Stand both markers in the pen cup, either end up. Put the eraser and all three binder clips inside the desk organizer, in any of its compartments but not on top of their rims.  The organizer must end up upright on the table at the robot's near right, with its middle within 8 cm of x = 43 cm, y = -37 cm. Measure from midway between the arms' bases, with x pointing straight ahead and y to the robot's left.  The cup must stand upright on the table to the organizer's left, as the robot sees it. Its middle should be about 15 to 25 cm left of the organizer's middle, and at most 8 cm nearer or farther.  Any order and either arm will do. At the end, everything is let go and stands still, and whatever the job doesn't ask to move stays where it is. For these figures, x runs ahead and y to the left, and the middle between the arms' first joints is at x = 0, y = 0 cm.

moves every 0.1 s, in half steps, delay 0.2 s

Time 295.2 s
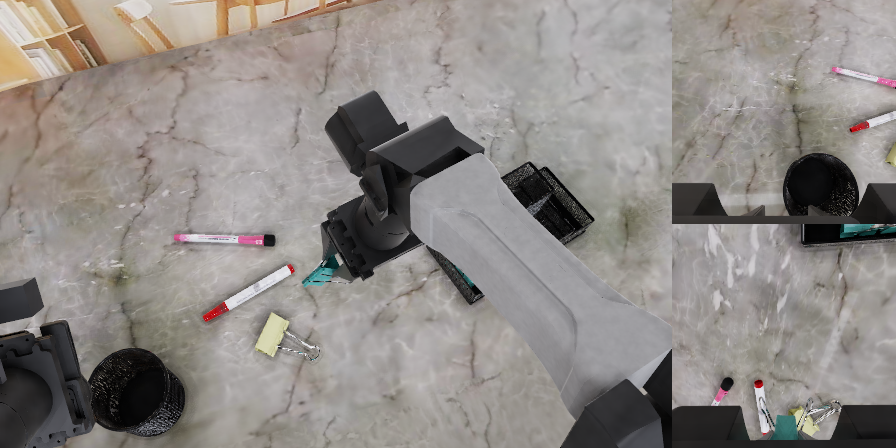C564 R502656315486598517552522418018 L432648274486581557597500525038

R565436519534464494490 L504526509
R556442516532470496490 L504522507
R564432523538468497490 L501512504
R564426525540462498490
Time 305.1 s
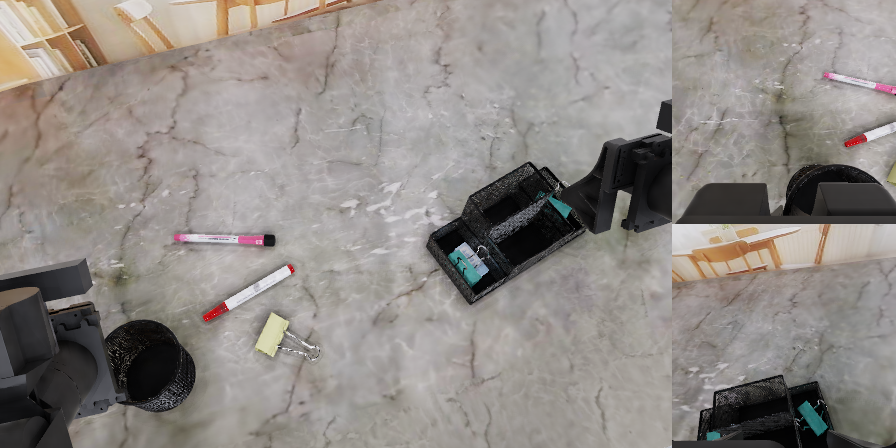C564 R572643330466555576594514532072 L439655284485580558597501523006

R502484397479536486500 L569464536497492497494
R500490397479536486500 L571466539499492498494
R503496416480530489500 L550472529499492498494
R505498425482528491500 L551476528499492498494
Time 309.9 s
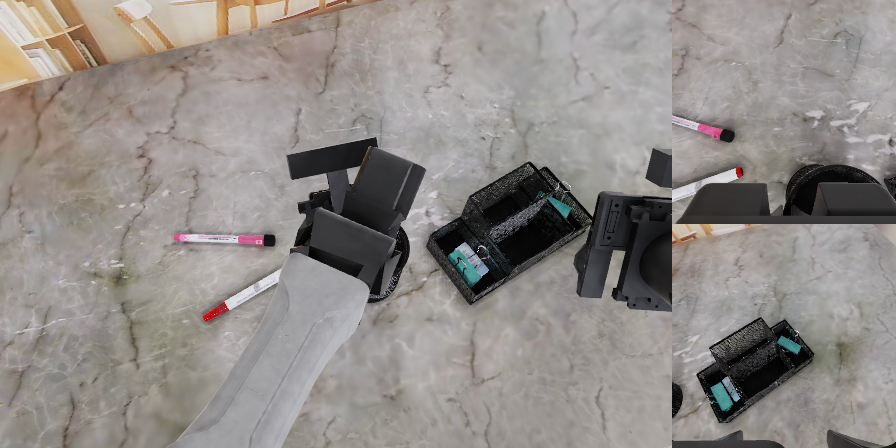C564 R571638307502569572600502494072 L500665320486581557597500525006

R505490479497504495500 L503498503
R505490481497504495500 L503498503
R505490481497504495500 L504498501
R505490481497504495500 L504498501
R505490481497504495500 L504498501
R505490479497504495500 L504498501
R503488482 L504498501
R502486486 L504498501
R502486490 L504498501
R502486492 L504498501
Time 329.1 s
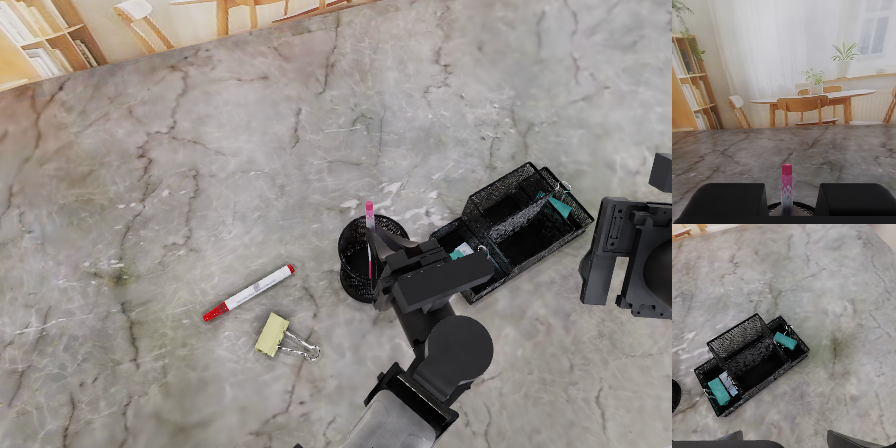C564 R572637304505570571600500493072 L509656324461494592592506539007

L503490503
L501490502502498499524
L501492502502498499524
L498476483500496502521
L493460461495494505500
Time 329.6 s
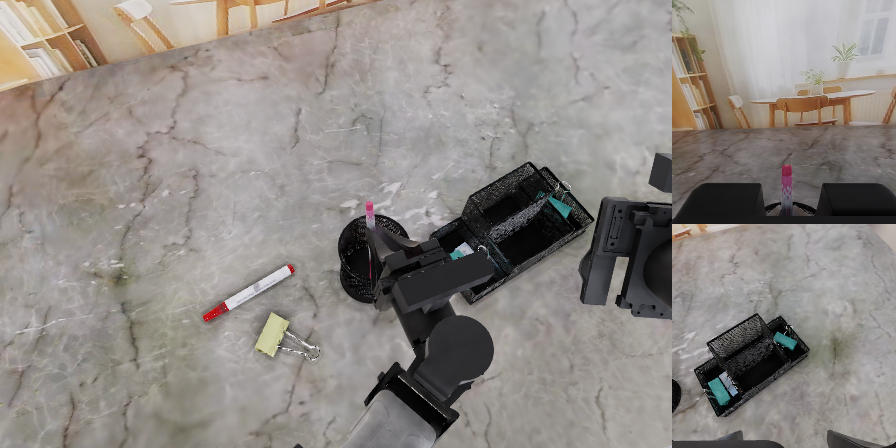C564 R572637304505570571600500493072 L509656324461494592592505539030

R495490505498492500471 L500440442495494505500
R490482508498484500471 L502422428495494505500
R489480510498484500482 L497426441497494505500
R483478510497476497500 L487432439491494502500
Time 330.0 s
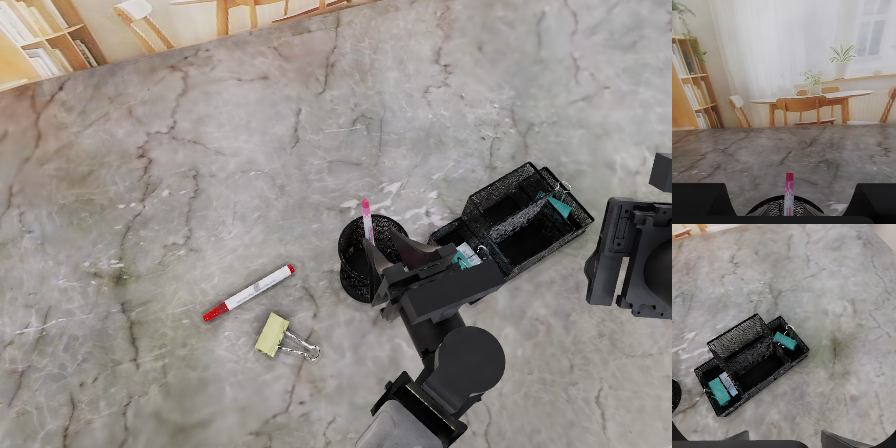C564 R571635304505570571600500493040 L512651319462494592592505539031

R476480506492470498500 L474444433485494502500
R479490503490474498500 L468464446484494504500
R473486501490472498500 L450472446479498501500
R467488500488468497500 L429488447473500499500
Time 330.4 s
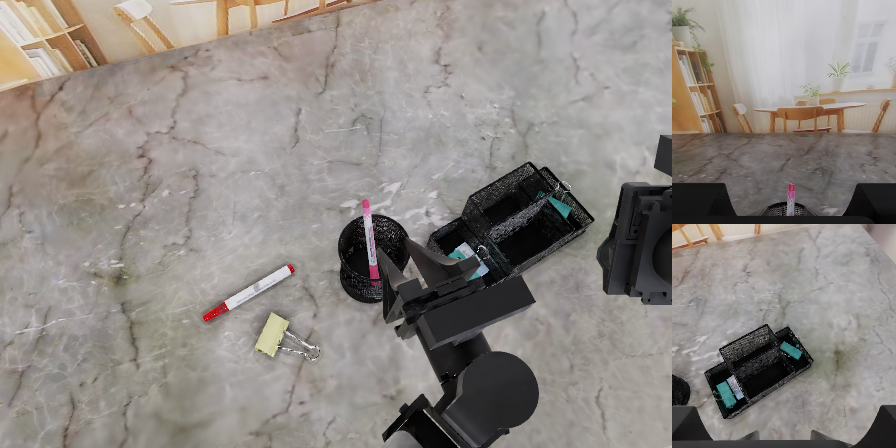C564 R570629307499568573600498502044 L514640311462496592592502538031

R463482501488464497500 L410498440465502501500
R456480503491460496500 L403498442466502497540
R452484500489460495500 L399508445466502497540
R448486501489458495500 L397524442465504501530
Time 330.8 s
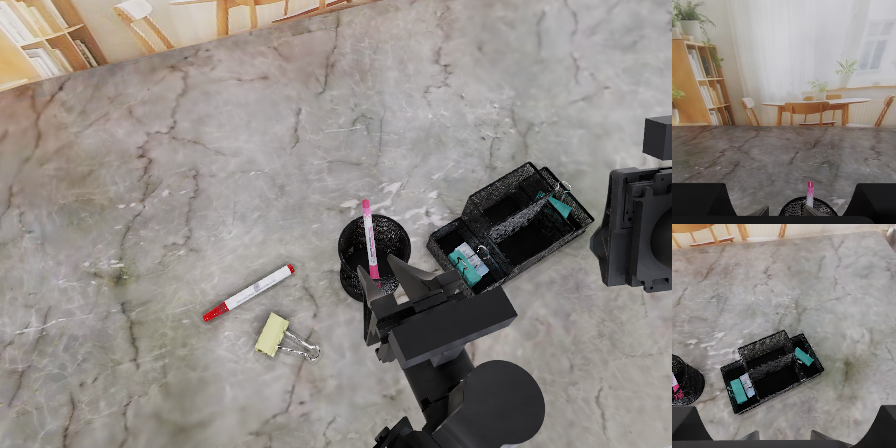C564 R565624308491569572599496516044 L505634304462506592593500538044

R463496499488468497500 L422536451468504504508
R461500500488468497500 L424536451470506505500
R457502499489466495500 L420530450470506503500
R445498504489462495500 L405526444469506500500
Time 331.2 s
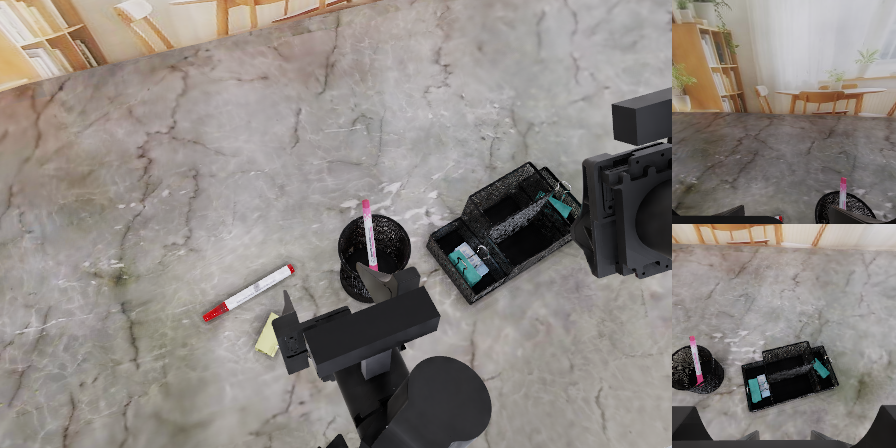C564 R559620308482571568595495531044 L494634299463516592593500537074

R458500504491470496500 L421516453475504500500
R458502504491470496500 L426516452475506500500
R453504505491468496500 L425528448472508503500
R442504508491462496500 L410534442468510504500
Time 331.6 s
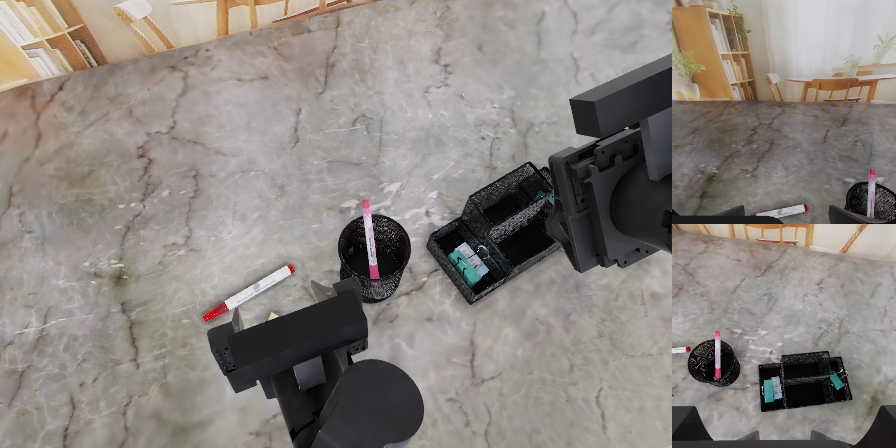C564 R552618309474572564589493545044 L482632294464524590593500537074

R455506505490470498500 L425530448474508506500
R453510505491470496500 L429526449474508504500
R449512505491468496500 L429530447472510503500
R436512508491462496500 L416534441468510502500
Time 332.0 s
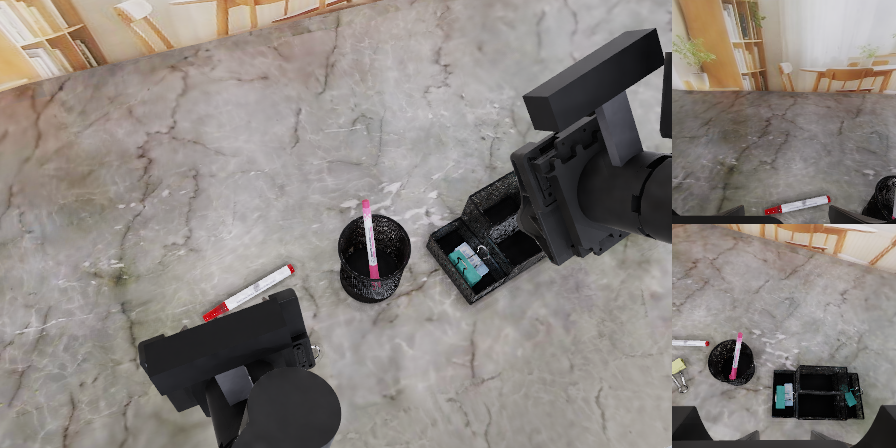C564 R544616310466574558582492557044 L471632290466531589593500536074

R453514506491470496500 L431532447472510503500
R453518506491470496500 L437524447473512501500
R447520507491468494500 L437520449473514501500
R433520510493462494500 L425514446473514499500
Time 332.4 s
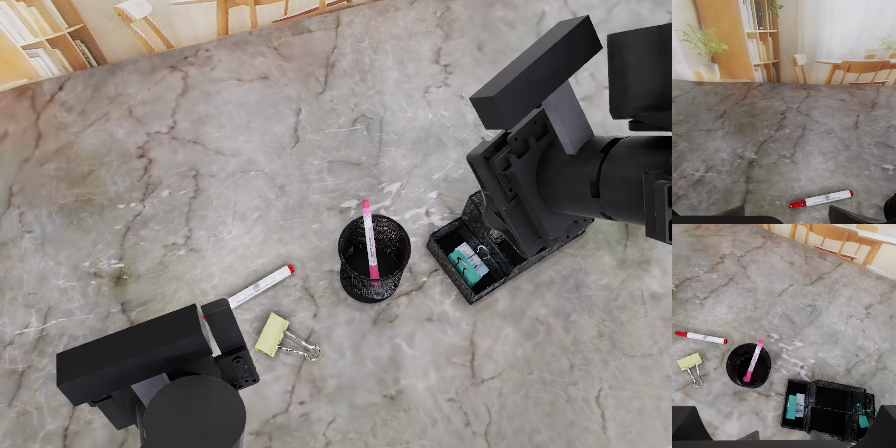C564 R536616312460576552573492568044 L459632286467537587593499536074

R427526512493460496500 L419514444469514498500
R429530511491460496500 L428518444468516496500
R431532511491460494500 L437520449466518495500
R425538512491458494500 L441518448465520493500
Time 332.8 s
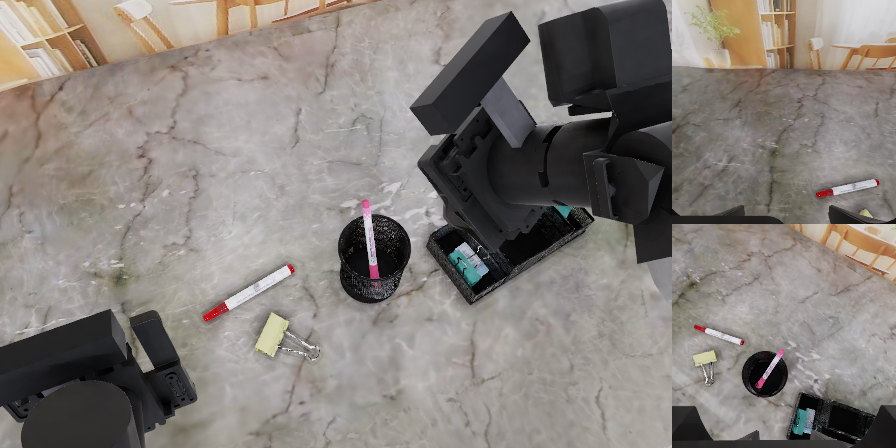C564 R525618313453577543559491580044 L443634280466547581593501538074

R421544511491454494500 L443516448463522491500
R433542510493460494500 L458516456467522492500
R433548510493460494500 L475520461470522490500
R432550509493458494500 L491522465474520489500
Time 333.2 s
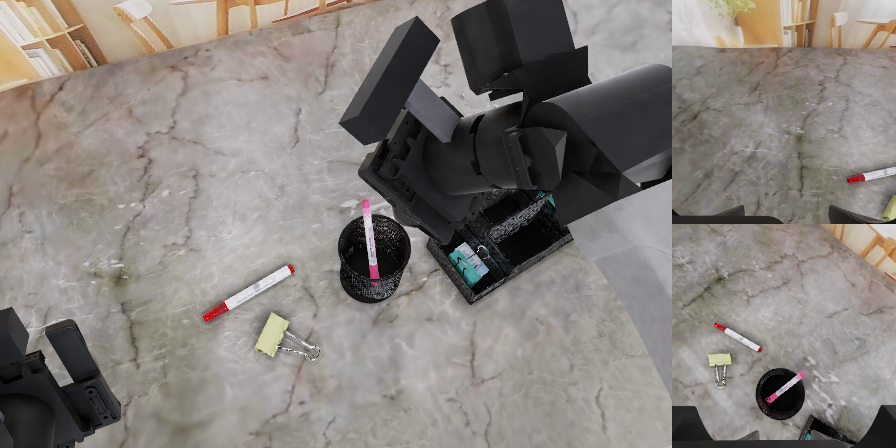C564 R513622315448580531542492590044 L429634276469558575593502537074

R436548508493460496500 L495516470478518488500
R434558508493458496500 L496510474484512492500
R434564506493458494500 L502506478486510492500
R440560507493460494500 L507504479489508495500
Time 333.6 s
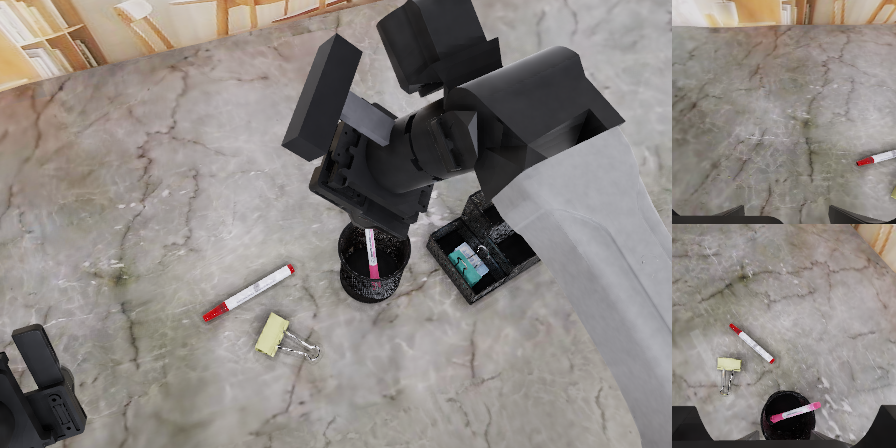C564 R504628317446581520525492597044 L426637274476566571595500532074

R438568507493458496500 L505502481491506496500
R441574505493458496500 L505502479492506498500
R448574503493460496500 L503500480492504498500
R448580503493458496500 L503500480492504498500
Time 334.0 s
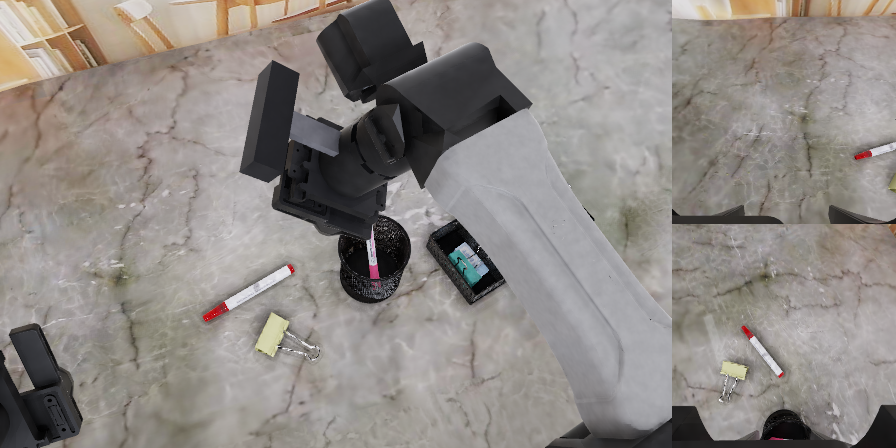C564 R494636318445583509507494600044 L427637274479568570596499530074

R448584501493456496500 L503498480494504499500
R452582502495458497500 L503498480494502499500
R457588499493458496500 L503500480494502499500
R462588496493460496500 L503498480494502499500
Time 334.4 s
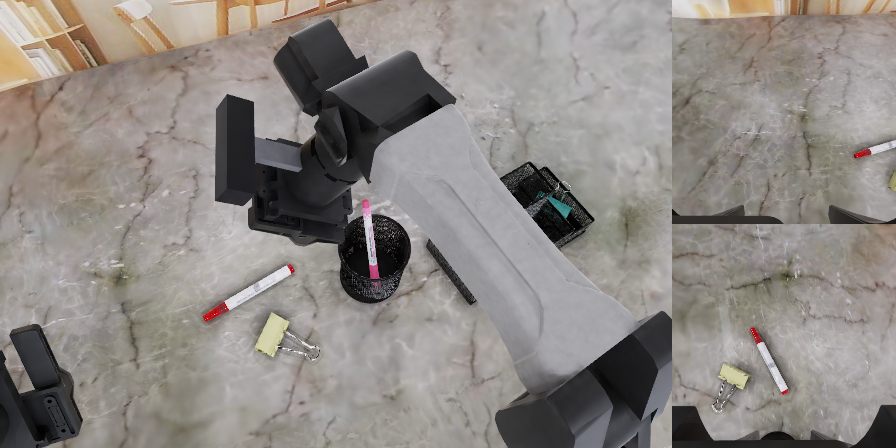C564 R487647320447585497488495599044 L427637274479568570596499529074

R468582498495464497500 L503500480494502499500
R474568495494470499500 L503500480494502499500
R481558495496478499500 L503498480494502499500
R485550496496484499500 L503500480494502499500
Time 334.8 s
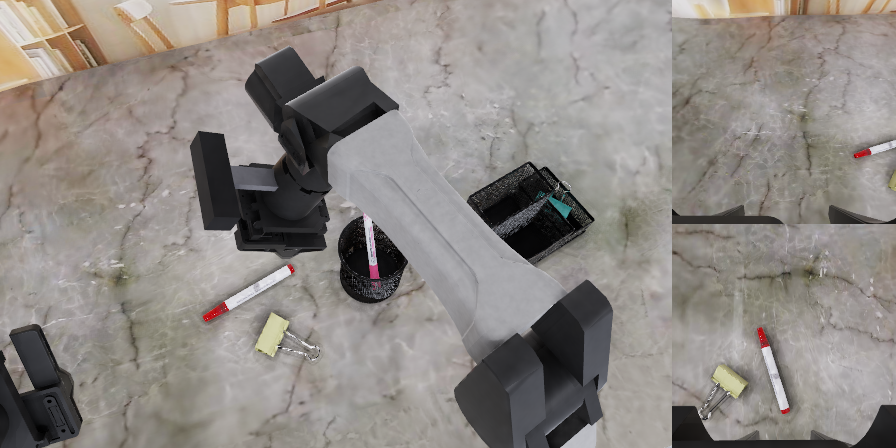C564 R482657319450586488472498596044 L427637274479568570596499529074

R486550497496488499500 L503498480494502499500
R486556497496490499500 L503500480494502499500
R488560497496492499500 L503500480494502499500
R488560499496492499500 L503500480494502499500
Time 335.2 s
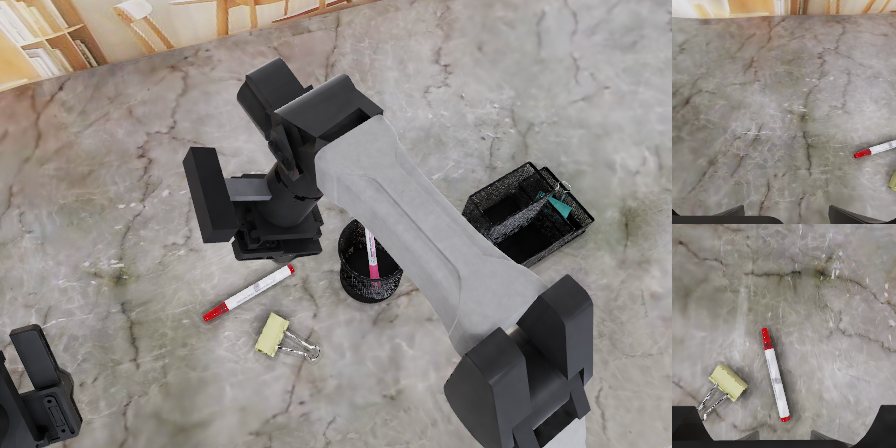C564 R481659319451586486467497595044 L427637274479568570596499529074

R487554501496494499500 L503498480494502499500
R486550505 L503500480494502499500
R489556501499496498500 L502498484
R491554502 L502496486
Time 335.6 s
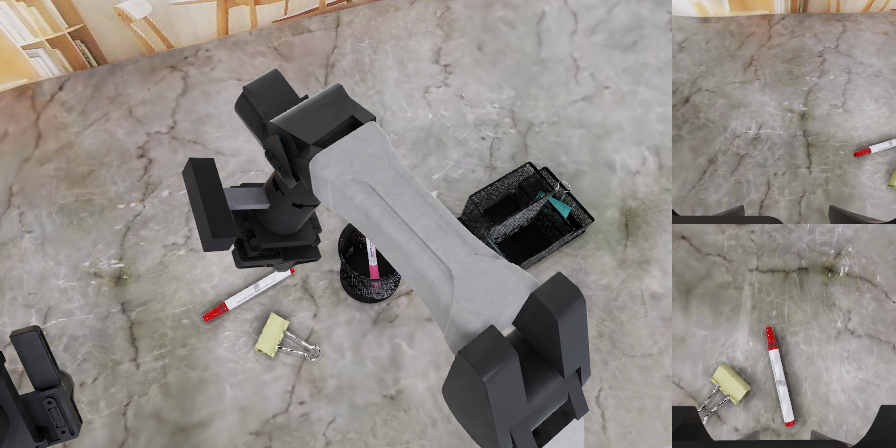C564 R480662318452586485466498594044 L427638273479569569596499529074

R493548502 L501494488
R492540506 L501494488
R494538507 L501494488
R496538507 L503496488
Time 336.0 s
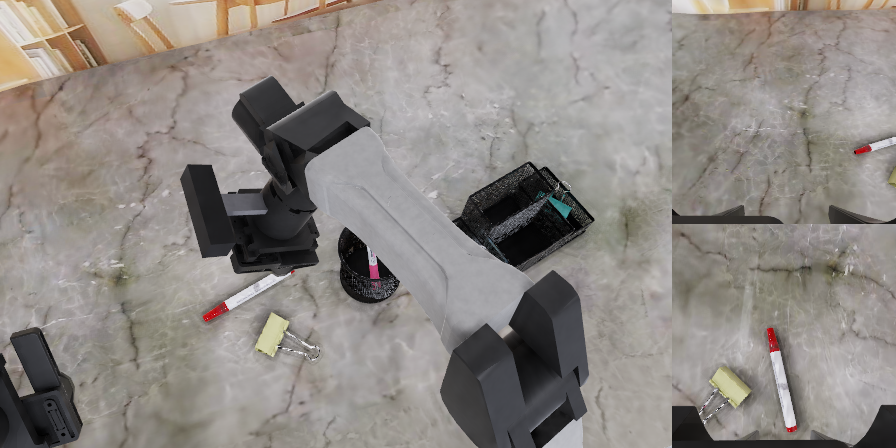C564 R480664317452586484466499594044 L427638273480569569596499529074

R497540505 L503496488
R497540505 L501496488
R497540505 L503496488
R497540505 L503496488
R497540505 L501496488
R497536503 L501496488
R497530503 L503496488
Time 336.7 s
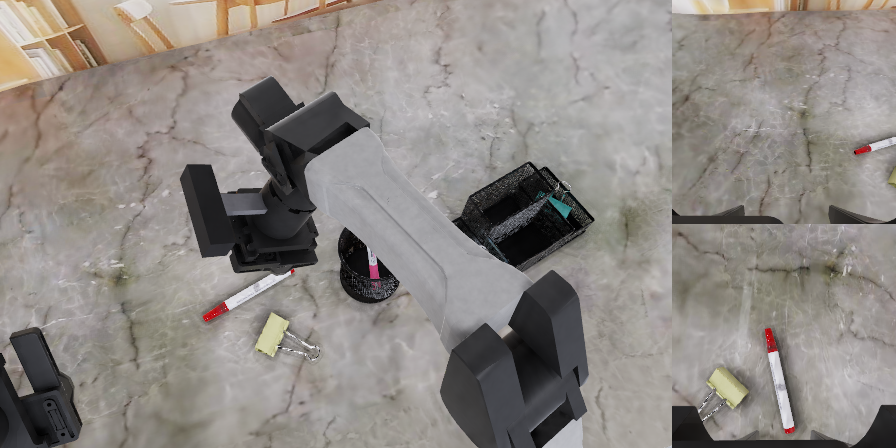C564 R479665318452586484466499594044 L427638273480569569596499529074

R500530502 L503496488
R500528502 L503496488
R500528502 L501496488
R497526503 L501496488
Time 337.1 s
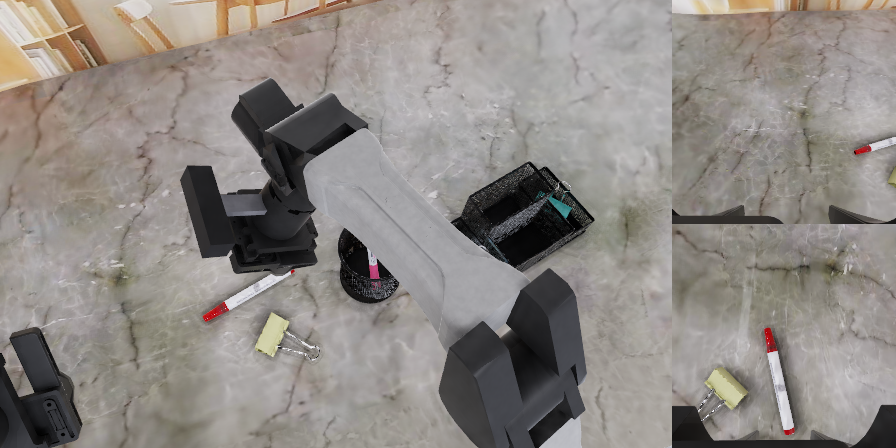C564 R479666318452586484466499594044 L427638273480569569596499529074

R497526503 L501494490
R497526503 L502494490
R497526503 L502494492
R497526503 L502494492
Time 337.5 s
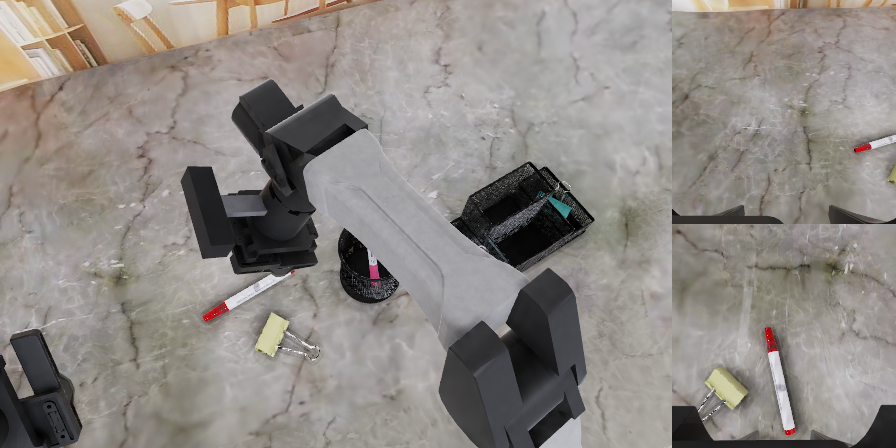C564 R479666318452586484466499594044 L427638272480570569596499529074

R500524502 L502494492
R500520502 L502494492
R500518502 L502494492
R500518502 L502494492
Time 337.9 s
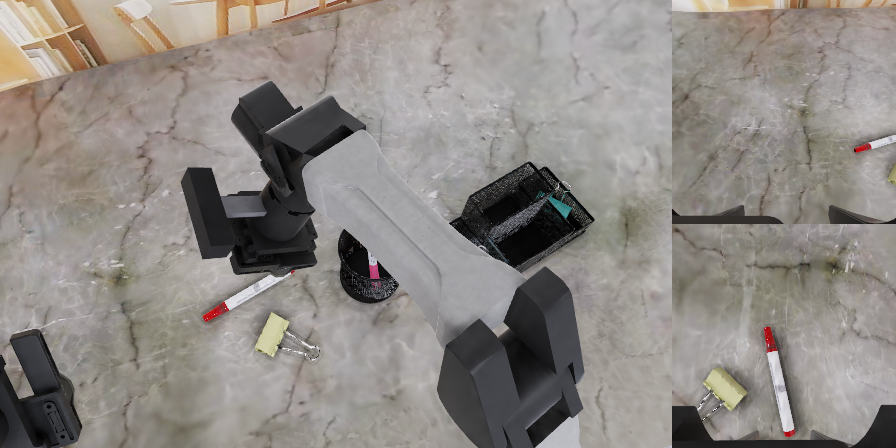C564 R479667318452586483466499594044 L427638272480570569596499529074

R500518502 L501494494
R500518502 L501494494
R500518502 L499496496
R500518502 L499496498
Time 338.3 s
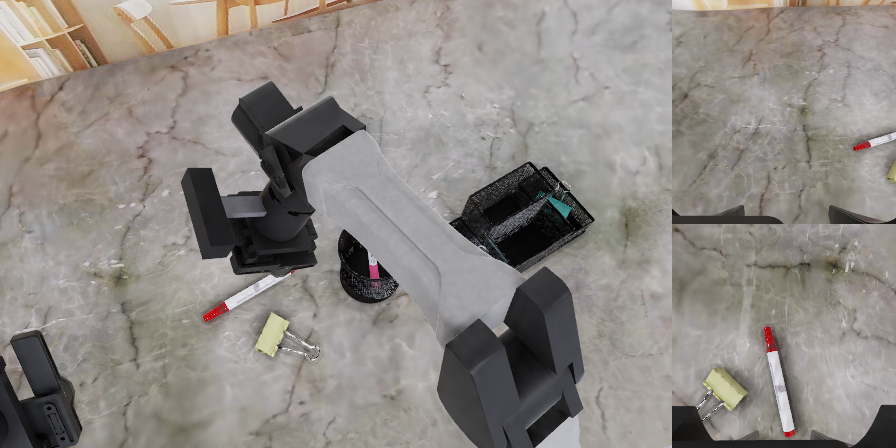C564 R479667318452586483466499594044 L427638272480571568596499528074

R500516502 L499494498
R500514502 L500494498
R500512502 L500494498
R500512502 L500494498
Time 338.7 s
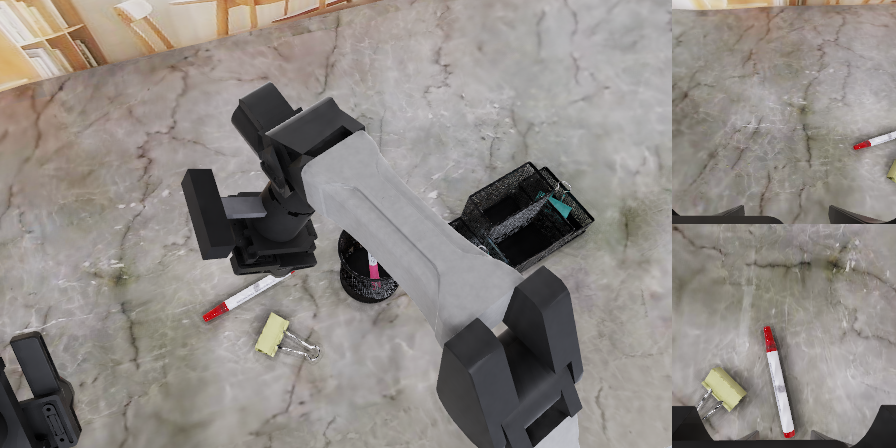C564 R479667318453586483465499594044 L427638271480571568596499528074

R500512500 L500494498
R500512502 L500494498
R500512502 L500494498
R500512502 L500494498
R500512502 L500496500
R500512502
R500512502
R500510500
R500506500
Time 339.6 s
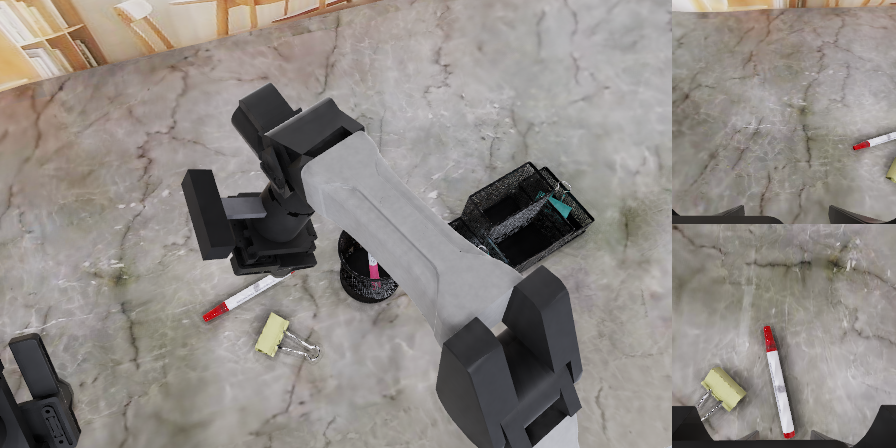C564 R479668318453586483465499594044 L427637271480570569596499528074

hold
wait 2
R495514497
R490530491500504500500
R487546488
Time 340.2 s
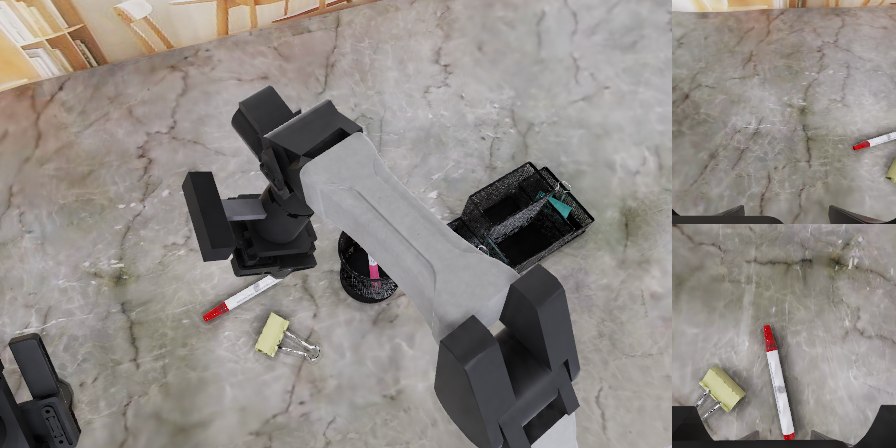C564 R479669318453587483465499594044 L427637271480570569596499528074

R484544492500504500500
R479528501
R481514510503506503500
R488520507501506502500
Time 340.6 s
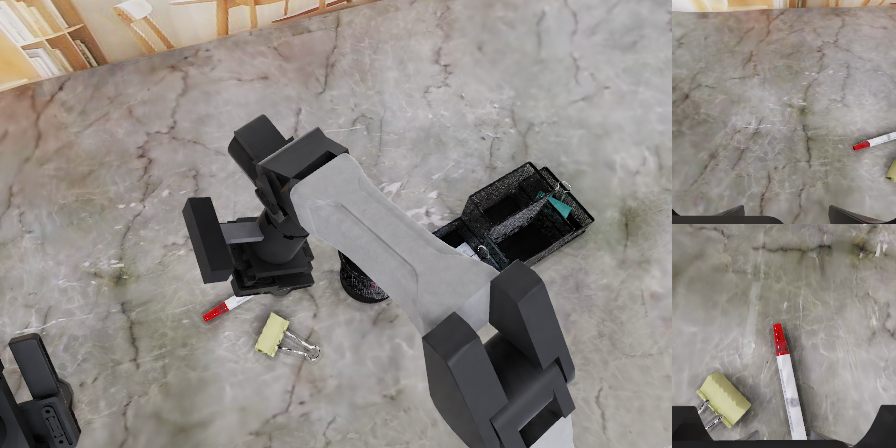C564 R477678315455587481463502593044 L427637271480570569596499528074

R491522504500506500500
R494522500498506500500
R492518498498506500500
R494516499498508500500
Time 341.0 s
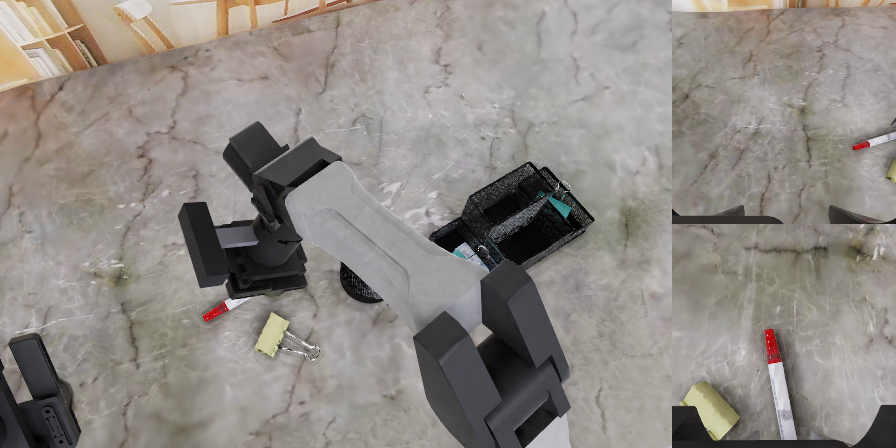C564 R476681316454587482463500593044 L427637271480570569596499528074

R494516499498508500500
R496510499498506500500
R498506500498506500500
R498500501
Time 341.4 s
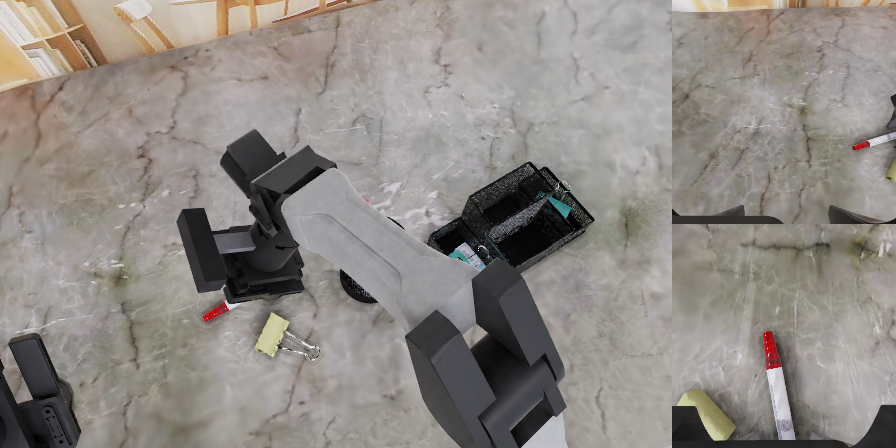C564 R475683315453587482463500593044 L427637271480570569596499528074

R497498503500504500500
R497498503
R497498503
R497498503
R497498503
R497498503
R497498503
R497498503
R497498503
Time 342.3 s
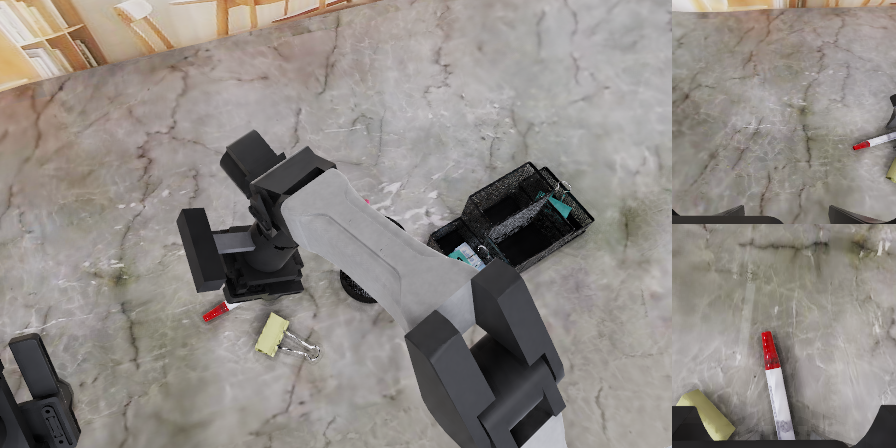C564 R475683315454587482464500593044 L427637271480570569596499528074

R497498503
R497498503
R497498503
R497498503
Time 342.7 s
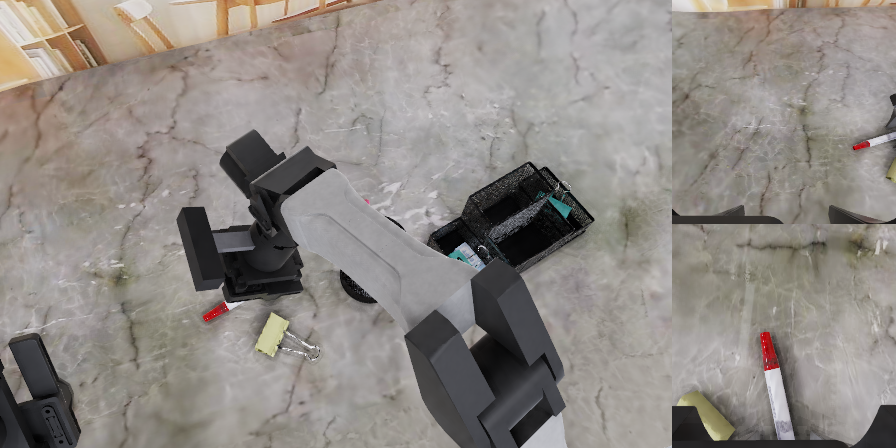C564 R475683315453587482465500594044 L427637271480570569596499528074

R497498503
R498498501501498502460
R496498501501498502460
R498498500502498500471
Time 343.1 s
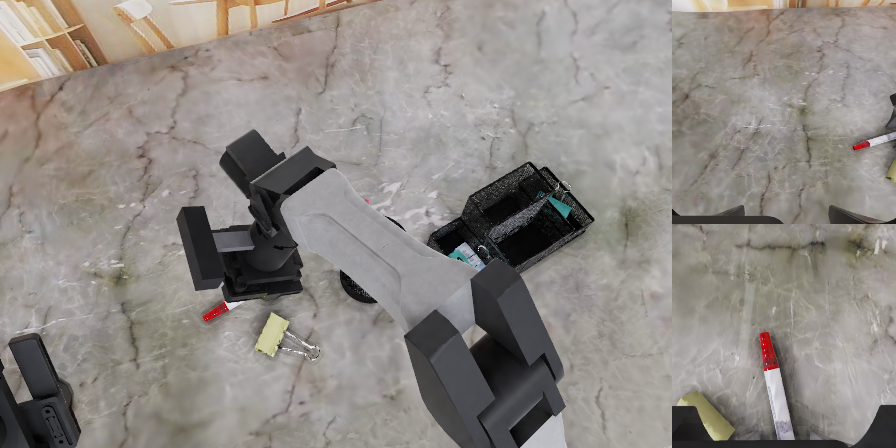C564 R474683316453587483466500594029 L427637271480570569596499528074

R500498500502498500490
R502460499504496501490
R504422499507496504490
R514398495517492498490
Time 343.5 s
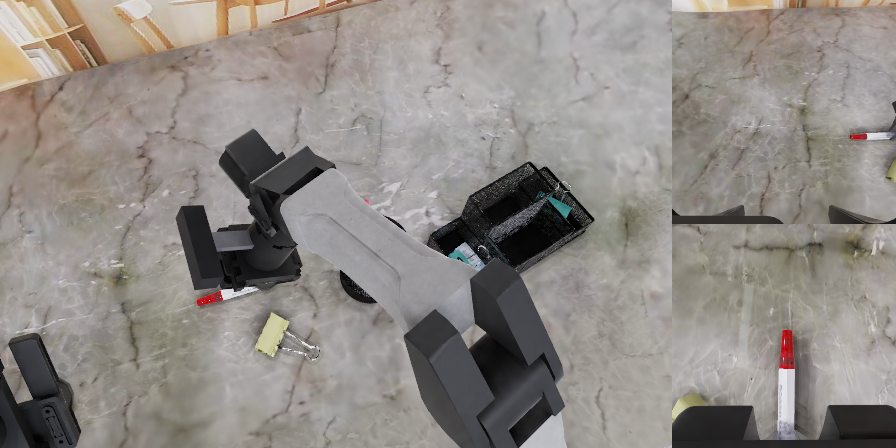C564 R474683316453587483466500594012 L427637271480570569596499528074

R527384484524490494490
R538358481536486489490
R543332484546484491490
R541368486535488492490
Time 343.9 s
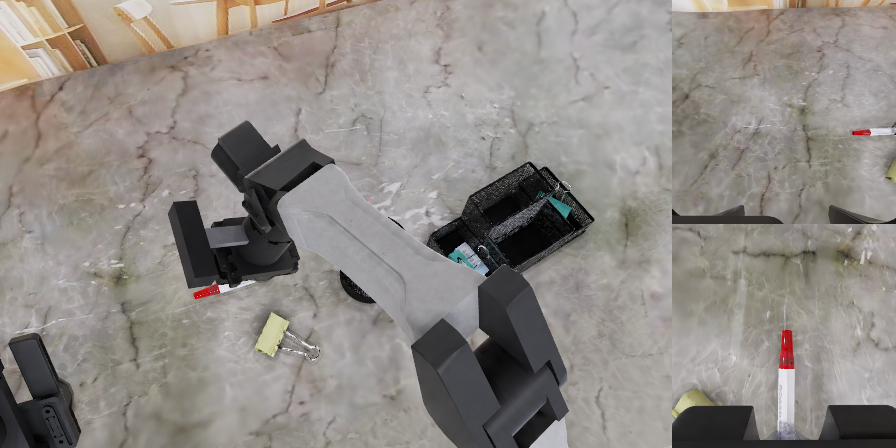C564 R474674317455589490464492593011 L427637271480570569596499528074

R548372492535490491490
R552378497536490487490
R564366494542488482490
R567338490548488481490
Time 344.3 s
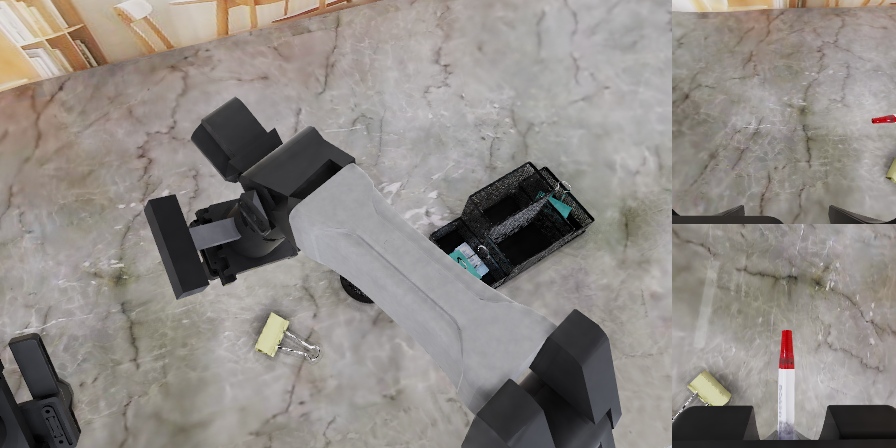C564 R476657318456590506460474588011 L427637271480570569596499528074

R556356490538490487490
R562352491541490486490
R573360490540490479490
R588360488541490469490
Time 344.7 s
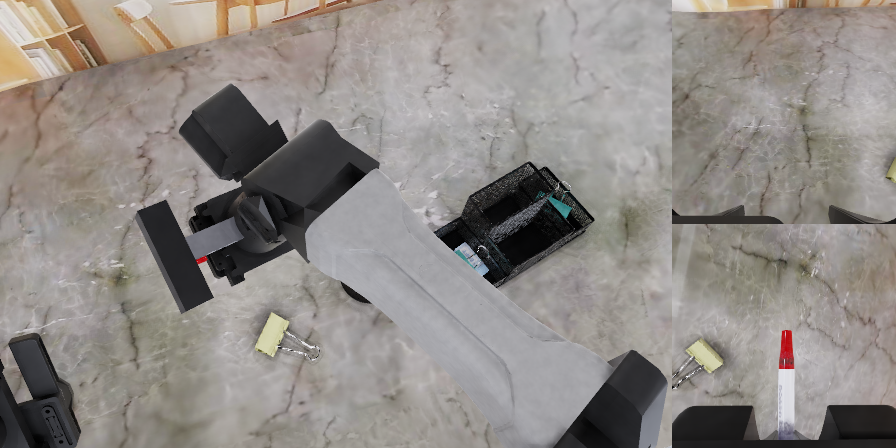C564 R480640319461589523455459579011 L427637271480570569596499528074

R594350487542490465490
R579380483532492473490
R581402484527492468490
R585424485523492458490
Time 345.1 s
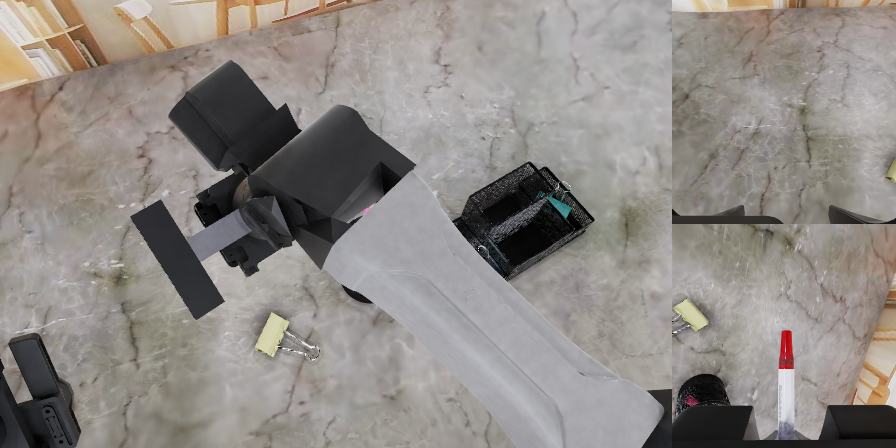C564 R487624321470587540448450569011 L427637271480570569596499528074

R585428489523492450490
R587428491522490446490
R590440486519490441490
R591456482514490438490
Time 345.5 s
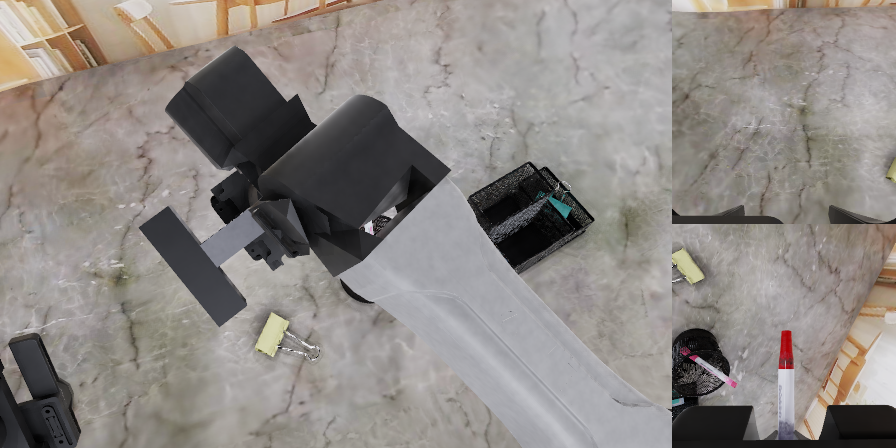C564 R495614321483584551439450562011 L427637271480570569596499528074

R582476486514492438490
R575478490515492440490
R571490489513490441490
R567488490514490444490
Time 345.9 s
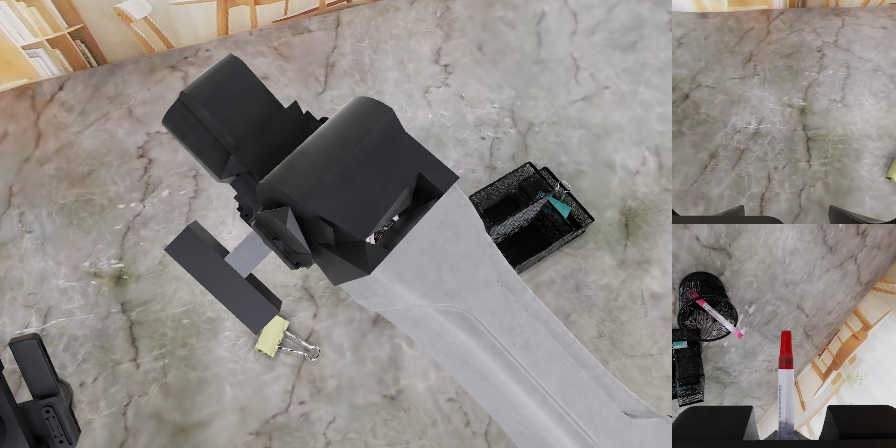C564 R503613323505581558426464556011 L427637271480570569596499528074

R556492490517488451490
R545496495518488455490
R532506496515490467490
R523512500514492477490
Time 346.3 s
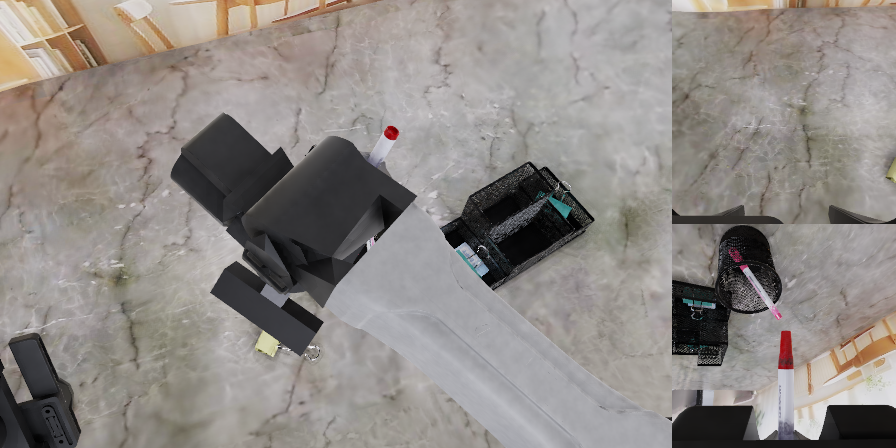C564 R510619322526576560416487552011 L427637271480570569596499528074

R519518499513494491490
R515516498513494499490
R511498497511494505490
R509490498511496507490
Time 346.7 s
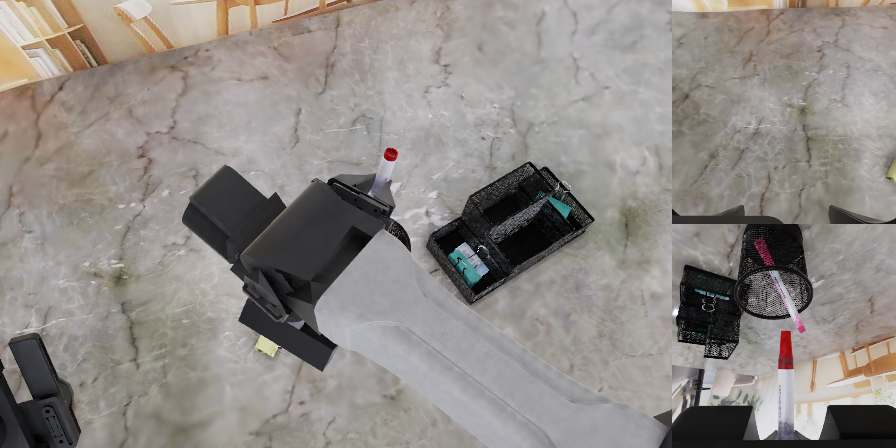C564 R512630322534571562414497550011 L427637271480570569596499528074

R507488498509498506490
R512492495507498504490
R512494493
R512496493
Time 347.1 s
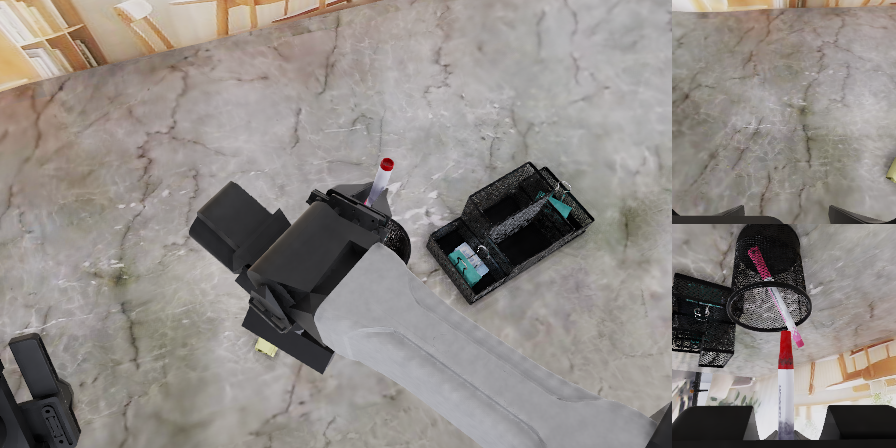C564 R511633323532570564413495550011 L427637271480570569596499528074

R512490493504498501490
R512490493
R512492493
R512498493500498500490
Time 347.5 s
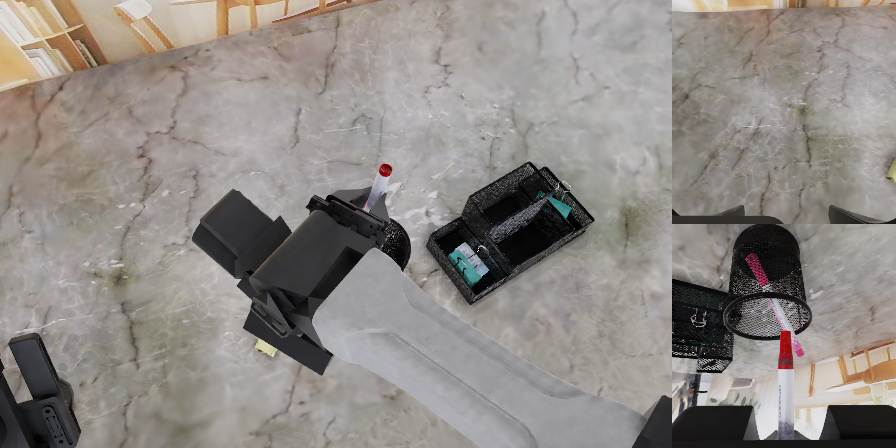C564 R510635324532570564414494550011 L427637271480570569596499528074

R512492493
R512488493
R513488491
R513488491
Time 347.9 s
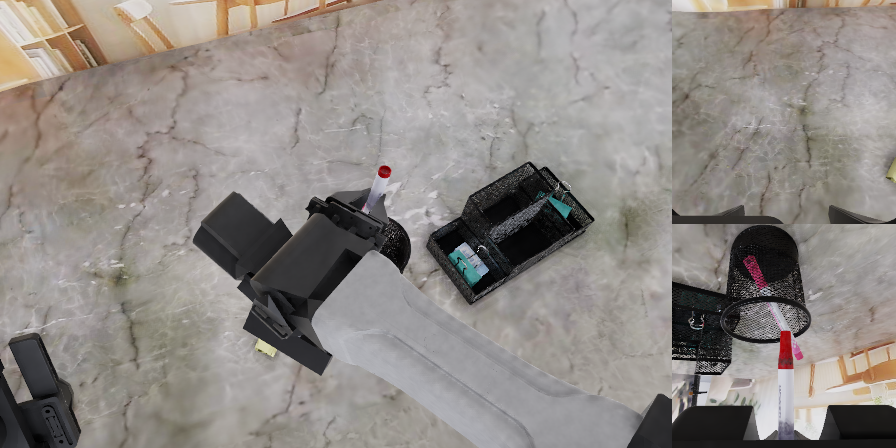C564 R510636324532569564414494550011 L427637271480570569596499528074

R513488491
R513488491
R513490491
R513488491
R513488491
R512486493
R512486493
R510484492
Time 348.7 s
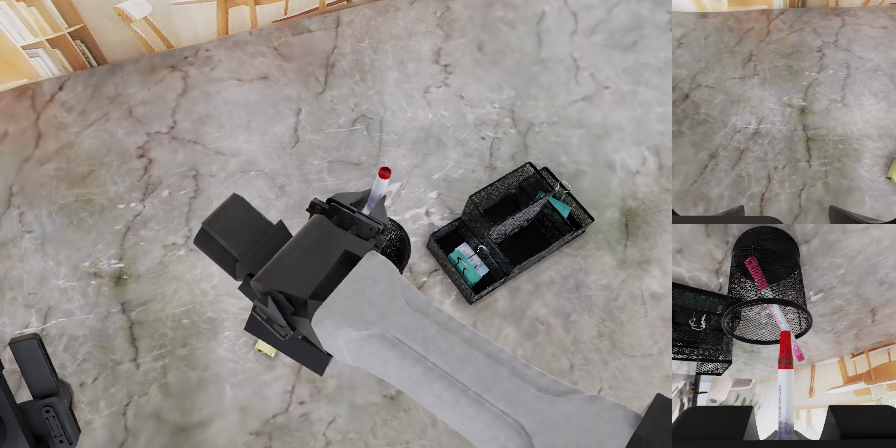C564 R511637323533570564414494550011 L427637271480570569596499528074

R510484492
R511502490501500502490
R509520488
R508544484
R507554481503498503490
R503534486507498506490
R502528492507500506490
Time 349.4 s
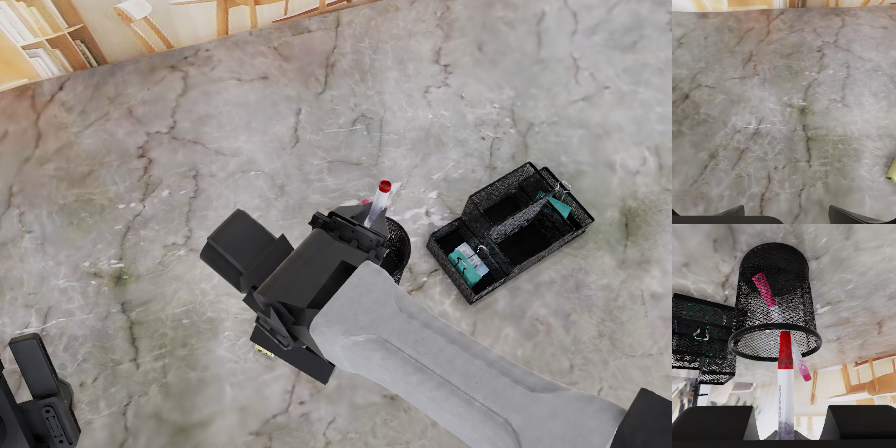C564 R511646321534570563413498549011 L427637271480570569596499528074

R498518500508502508490
R498522500507502506490
R500526498
R501530496
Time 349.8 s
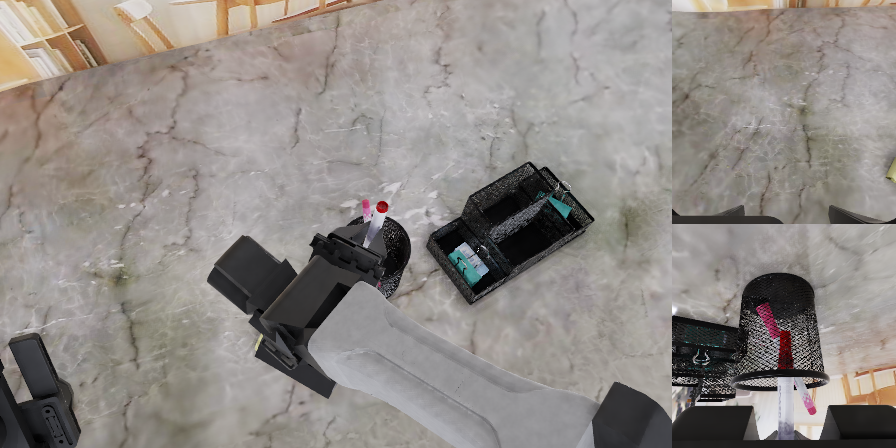C564 R511652321533570564413496549011 L427637271480570569596499528074

R503532497
R503532495
R505524495
R505520495
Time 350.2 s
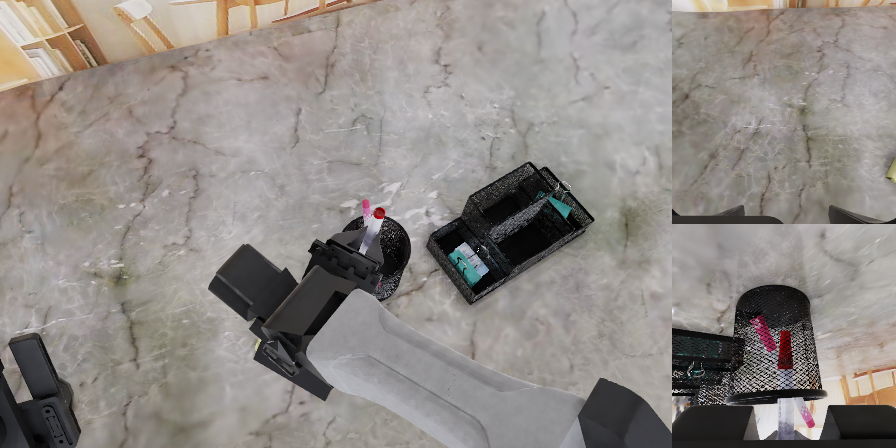C564 R510655321532569565413495549011 L427637271480570569596499528074

R505520495
R507518496
R507516496
R503508497
